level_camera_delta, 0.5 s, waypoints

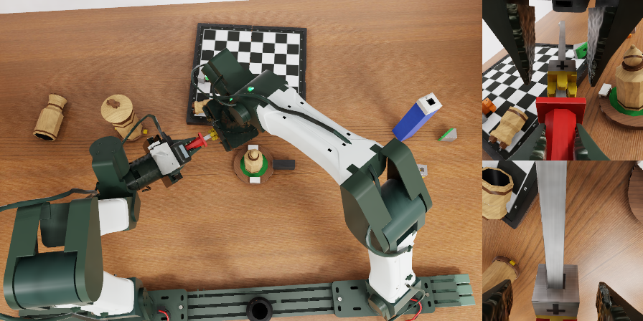R -57 781 340, -37 92 14, 49 32 -81, 55. L -112 788 308, 79 24 57, 49 31 -81, 20. Camera 895, -1 94 33, 100 1 0

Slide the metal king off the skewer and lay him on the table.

R499506501501500498458 L500500500501500500480
